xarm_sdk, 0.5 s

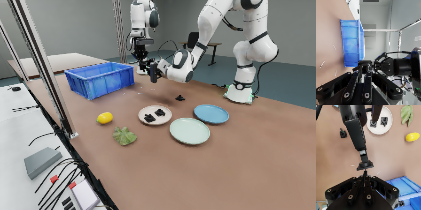R 420 -73 257, 1 -1 -100, 98 -19 1, 2. L 429 -17 246, 1 -100 0, 0 0 100, 18. Camera 1082 696 479, -64 -59 -49, -67 74 0
right.set_servo_cartesian([420.4, -73.0, 256.8, 179.3, 0.5, 79.2])
right.set_gripper_position(15)
left.set_servo_cartesian([429.2, -16.7, 245.6, 90.0, 0.2, 0.5])
left.set_gripper_position(171)

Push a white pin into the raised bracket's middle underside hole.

right.set_servo_cartesian([429.4, -69.2, 255.8, 180.1, 0.5, 89.6])
right.set_gripper_position(0)
left.set_servo_cartesian([428.5, -17.1, 245.7, 90.0, 0.1, 0.4])
left.set_gripper_position(3)
